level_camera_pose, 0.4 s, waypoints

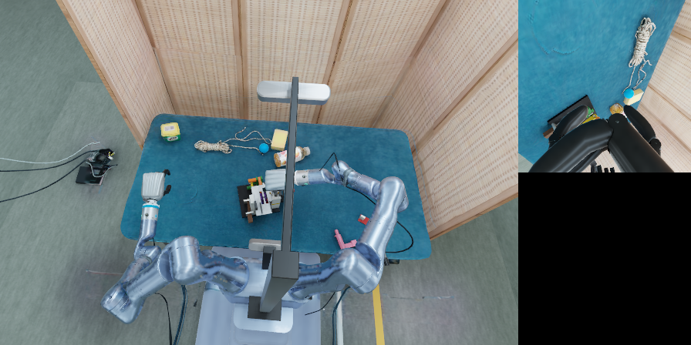R 83 1121 522, 1 97 -22, -100 0 -4, 16, tips -29 100 107, -50 113 131, -53 87 95, -55 85 65, -70 83 53. L -346 1078 538, 51 70 50, -1 -57 82, 40, tips 23 97 120, 45 125 140, 38 76 82, 48 74 63, 62 70 51. Camera 1297, 2 88 47, 100 -2 0
R521780381501597478400500496016t500500500i500500500m500500500r500500500l500500500 L413770384551570550499443582040t500500500i500500500m500500500r500500500l500500500

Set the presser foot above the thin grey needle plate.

R510785378504596474402499481000 L413770385551570550499443582044
